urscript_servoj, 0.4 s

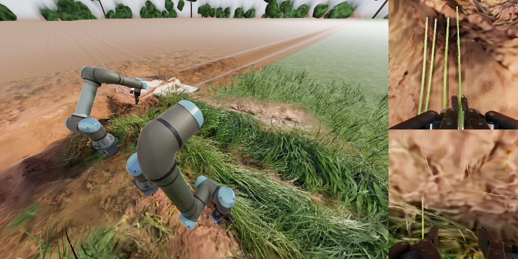R joints -2 -57 127 -167 -92 -77, 107 -779 95, -3 -11 -99, 26 96 -12, 55. L joints 107 -39 73 -107 -76 40, 587 668 133, -35 17 -92, 42 91 1, 5. Camera -82 -706 969, 58 39 -71, 55 -83 0
servoj([-0.0397, -1.0020, 2.2148, -2.9134, -1.5989, -1.3387]) # right
rq_move(96) # right
servoj([1.8634, -0.6854, 1.2666, -1.8603, -1.3179, 0.7047]) # left
rq_move(240) # left

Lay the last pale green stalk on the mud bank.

rq_move(95) # right
servoj([1.8644, -0.6820, 1.2704, -1.8681, -1.3216, 0.7073]) # left
rq_move(207) # left
